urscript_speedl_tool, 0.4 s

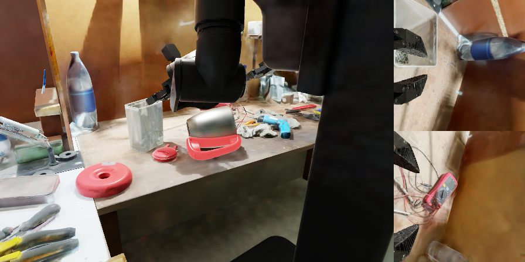R 238 242 1271, -62 59 52, 65 2 76, 95. L -169 259 938, -69 54 48, 57 0 82, 36. Camera 410, 0 37 93, 100 0 0

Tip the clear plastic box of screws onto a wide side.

speedl(in_tool([0.000, 0.000, 0.000, 0.00, 0.00, 0.00]), a=5) # right
rq_move(0) # right
speedl(in_tool([-0.002, 0.003, 0.003, -0.01, 0.00, 0.00]), a=5) # left
rq_move(255) # left
